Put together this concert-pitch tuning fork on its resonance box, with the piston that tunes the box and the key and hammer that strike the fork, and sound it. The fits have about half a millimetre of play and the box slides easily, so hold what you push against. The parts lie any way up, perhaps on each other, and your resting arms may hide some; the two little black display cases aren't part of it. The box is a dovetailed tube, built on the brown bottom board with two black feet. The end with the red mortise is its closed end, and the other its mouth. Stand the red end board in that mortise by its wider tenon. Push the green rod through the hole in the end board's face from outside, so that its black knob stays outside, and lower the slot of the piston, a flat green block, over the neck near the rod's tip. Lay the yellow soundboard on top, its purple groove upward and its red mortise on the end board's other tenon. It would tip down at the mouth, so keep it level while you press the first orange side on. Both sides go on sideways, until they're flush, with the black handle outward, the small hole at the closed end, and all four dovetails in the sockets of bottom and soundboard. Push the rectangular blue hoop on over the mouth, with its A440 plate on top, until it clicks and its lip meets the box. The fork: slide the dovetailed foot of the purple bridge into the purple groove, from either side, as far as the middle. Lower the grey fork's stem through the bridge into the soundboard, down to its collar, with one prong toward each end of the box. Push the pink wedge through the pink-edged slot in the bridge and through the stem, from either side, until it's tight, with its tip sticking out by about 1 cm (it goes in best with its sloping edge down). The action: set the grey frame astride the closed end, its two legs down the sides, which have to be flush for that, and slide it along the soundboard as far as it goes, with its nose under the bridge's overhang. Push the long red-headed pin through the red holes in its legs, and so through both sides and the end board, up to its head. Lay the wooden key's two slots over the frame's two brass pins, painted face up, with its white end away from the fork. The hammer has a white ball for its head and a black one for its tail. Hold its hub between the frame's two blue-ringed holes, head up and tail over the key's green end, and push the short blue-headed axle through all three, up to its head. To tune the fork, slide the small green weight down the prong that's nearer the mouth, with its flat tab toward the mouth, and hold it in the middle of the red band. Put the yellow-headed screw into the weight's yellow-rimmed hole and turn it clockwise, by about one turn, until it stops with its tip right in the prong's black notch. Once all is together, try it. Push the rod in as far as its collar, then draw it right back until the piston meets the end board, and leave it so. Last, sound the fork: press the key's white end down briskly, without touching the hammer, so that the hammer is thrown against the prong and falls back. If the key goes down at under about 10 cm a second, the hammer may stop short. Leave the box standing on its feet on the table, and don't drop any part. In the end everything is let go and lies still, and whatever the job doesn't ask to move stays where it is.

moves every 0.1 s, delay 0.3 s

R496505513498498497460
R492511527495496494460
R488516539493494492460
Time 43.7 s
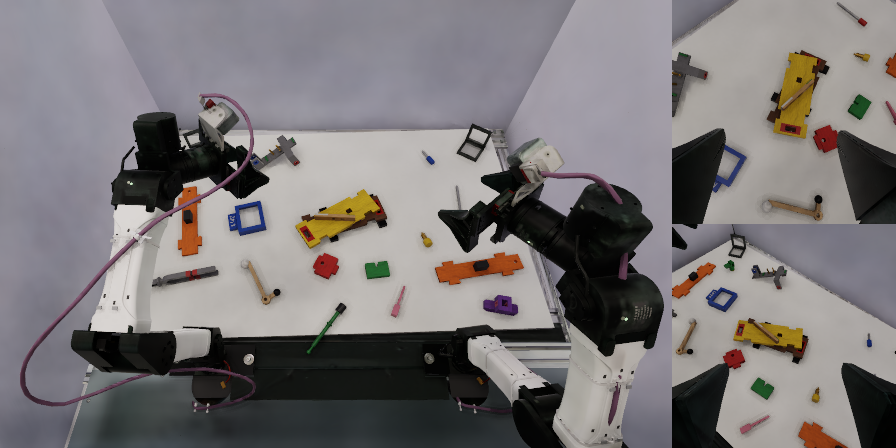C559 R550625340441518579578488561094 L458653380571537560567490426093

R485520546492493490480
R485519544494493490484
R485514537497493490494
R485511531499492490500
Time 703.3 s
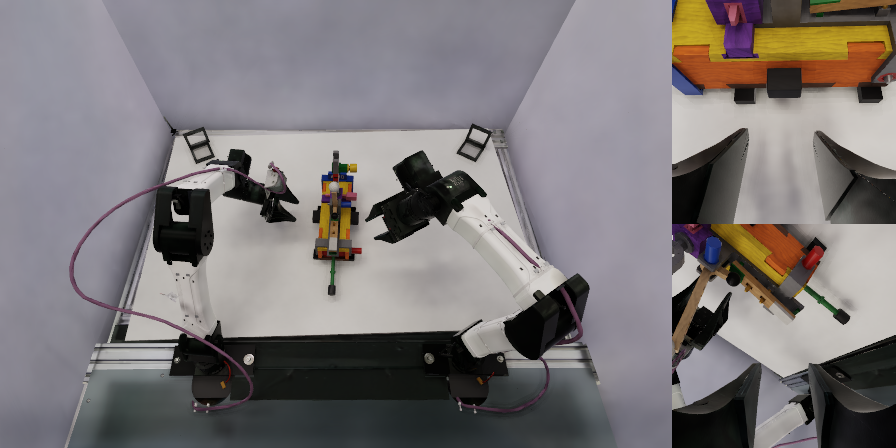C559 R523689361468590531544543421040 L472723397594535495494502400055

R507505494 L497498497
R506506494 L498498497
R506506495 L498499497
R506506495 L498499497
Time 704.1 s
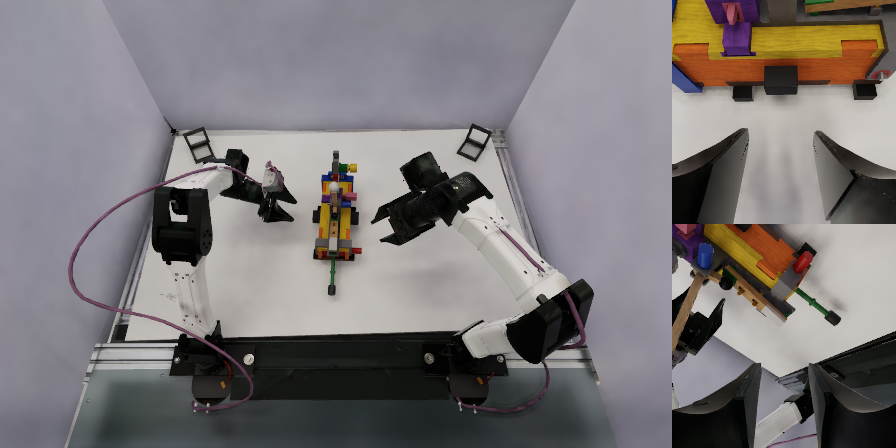C559 R525690360469590530545542421040 L471722396594535494493501400055

hold
hold
hold
hold
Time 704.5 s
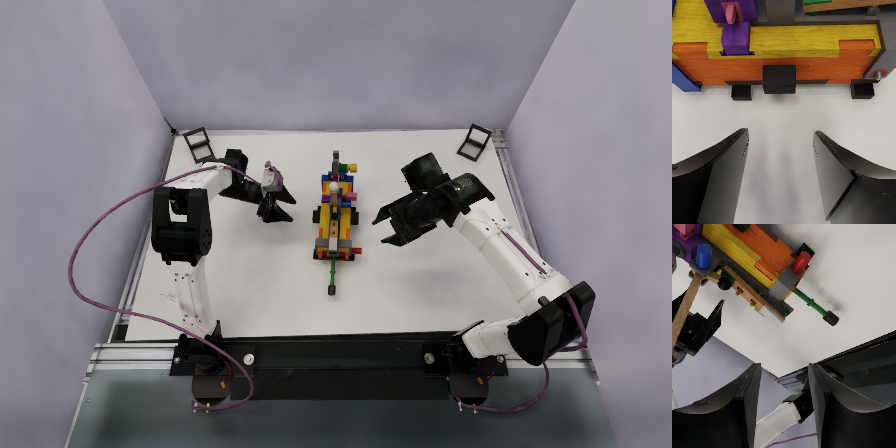C559 R526690359469590530545542421040 L471721396594535494493501400055

hold
hold
hold
hold
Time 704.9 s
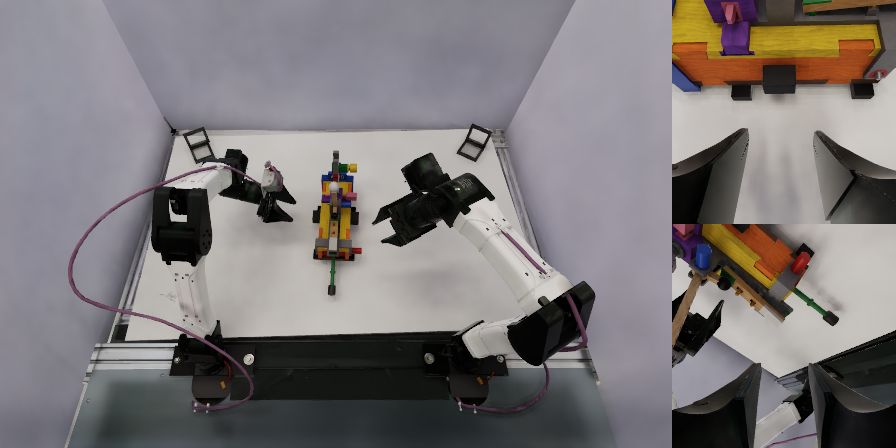C559 R526690359469590530545542421040 L471721396594535494493501400055

hold
hold
hold
hold
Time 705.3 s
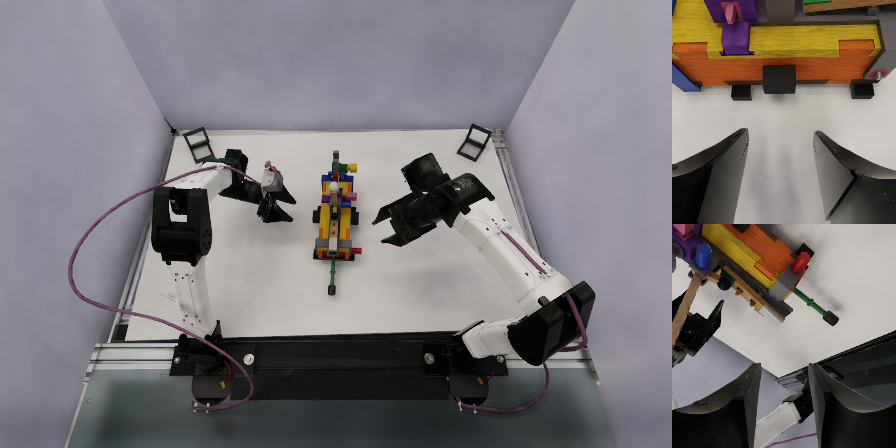C559 R526690359469590530545542421040 L471721396594535494493501400055

hold
hold
hold
hold
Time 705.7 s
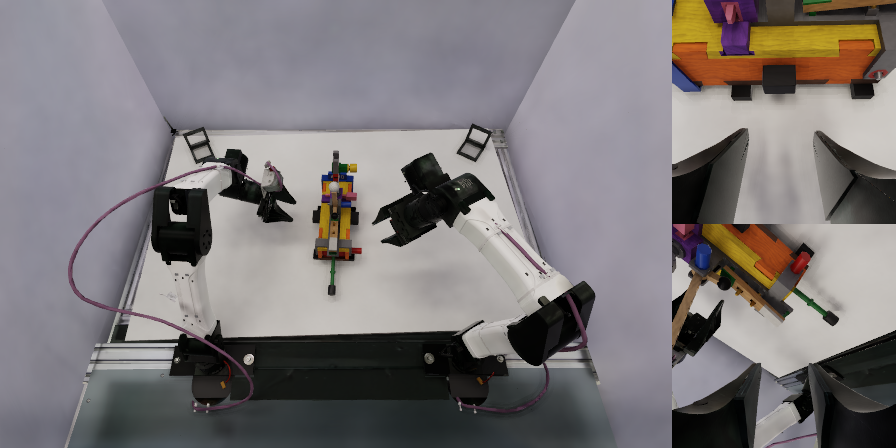C559 R526690359469590530545542421040 L471721396594535494493501400055

done
